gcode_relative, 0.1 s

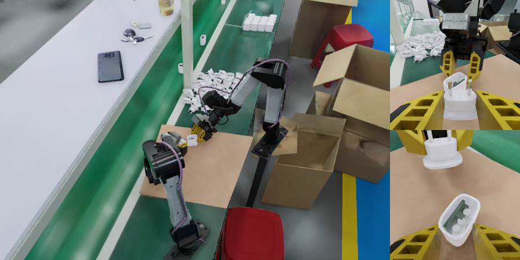R 265 -87 43, 20 85 -49, 97 -23 0, 33. L 271 3 90, -4 -99 -12, -100 3 3, 32. Camera -261 598 1102, 40 -51 -76, -79 -61 0

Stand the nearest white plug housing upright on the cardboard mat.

T1 G91 G1 X0.4 Y0.1 Z-3.0 A0.0 B0.0 C0.0 S27.2
T2 G91 G1 X-0.2 Y-4.3 Z-1.6 A0.1 B-0.1 C0.0 S26.5
